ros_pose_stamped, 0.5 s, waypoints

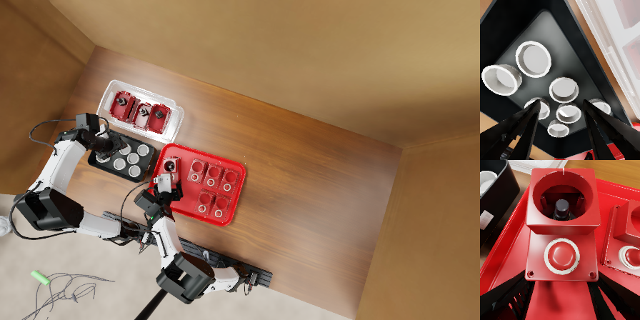R 257 161 23, 58 21 -79, 36 -93 1, 67. L 320 433 58, 1 3 -100, 79 -62 -1, 63. Camera 365 -132 944, 10 4 -99, 34 -94 0
right_pose: {position: {x: 0.2573, y: 0.1615, z: 0.0230}, orientation: {x: -0.930, y: -0.172, z: -0.321, w: 0.055}}
right_gripper: {position: 0.0668}
left_pose: {position: {x: 0.3200, y: 0.4332, z: 0.0585}, orientation: {x: -0.899, y: -0.437, z: -0.013, w: 0.012}}
left_gripper: {position: 0.0626}

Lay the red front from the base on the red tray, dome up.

right_gripper: {position: 0.0257}
left_pose: {position: {x: 0.3380, y: 0.3611, z: 0.1316}, orientation: {x: -0.927, y: -0.374, z: -0.028, w: -0.004}}
left_gripper: {position: 0.0615}
